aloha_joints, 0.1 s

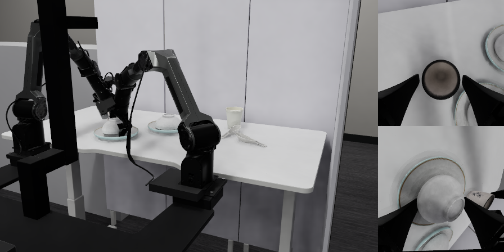R joints 60 134 -102 -2 33 -87, 296 178 47, 26 41 -88, 49 73 48, 97. L joints 3 107 -60 -23 19 34, 431 296 72, 49 -10 -86, -20 -98 -1, 91. Camera -818 -645 426, 88 40 -27, 42 -91 1
[0.048, 1.871, -1.046, -0.406, 0.337, 0.598, 0.92, 1.045, 2.340, -1.788, -0.036, 0.585, -1.515, 0.98]

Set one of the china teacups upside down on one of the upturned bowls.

[0.047, 1.882, -1.055, -0.417, 0.337, 0.598, 0.92, 1.045, 2.340, -1.788, -0.037, 0.583, -1.515, 0.71]
